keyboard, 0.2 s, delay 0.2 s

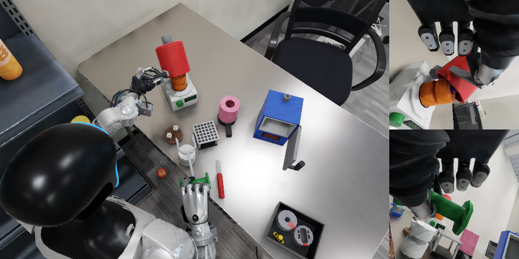R -2 677 175, -14 66 73, 15 75 -65, 20, tips 14 -89 135, 13 -122 135, 15 -88 86, 26 -92 78, 38 -100 70. L -102 595 480, 92 0 39, -38 18 90, 17, tips 7 88 129, 7 121 128, 11 95 81, 26 99 78, 41 102 69. Camera 781, 0 89 45, 100 0 0

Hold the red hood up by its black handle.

R> d5 f11 s21 x20 L> d3 f9 s6 x9
